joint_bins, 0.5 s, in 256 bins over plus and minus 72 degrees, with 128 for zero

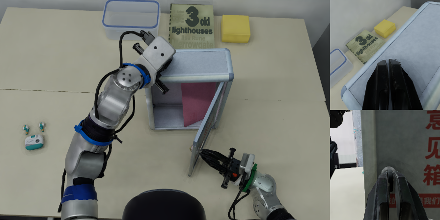R joints -17 -52 42 12 70 -45 55, 269 -95 144, 39 87 29, 91 -40 -1, 5. L joints -91 26 -24 21 -25 64 -25, 454 -5 295, 72 -56 -41, -68 -68 -29, 0. Camera 2 3 870, 48 0 -88, 0 -100 0

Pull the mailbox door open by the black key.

121 128 125 143 142 138 157 0 128 128 128 129 128 127 128 0
